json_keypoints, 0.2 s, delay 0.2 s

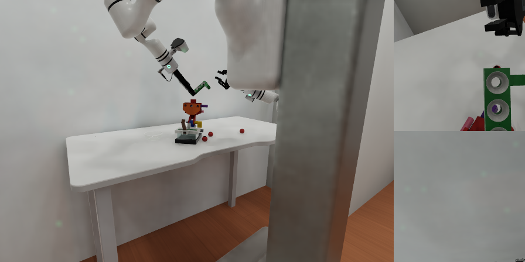R 307 -97 296, 65 65 38, 13 40 -91, 22. L 358 24 222, 4 -71 -71, -94 21 -27, 28. Camera -428 576 273, 78 -58 -24, -60 -80 0
{"right": {"points": [228.0, -175.5, 250.5, 303.8, -105.7, 315.6, 309.3, -88.8, 277.3]}, "left": {"points": [352.6, 109.0, 306.5, 335.4, 29.1, 215.5, 380.1, 19.1, 228.2]}}

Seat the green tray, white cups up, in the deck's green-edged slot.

{"right": {"points": [228.2, -175.4, 250.3, 303.8, -105.9, 316.0, 309.5, -88.4, 276.7]}, "left": {"points": [342.5, 117.5, 290.2, 330.7, 65.6, 181.2, 361.0, 51.2, 190.4]}}
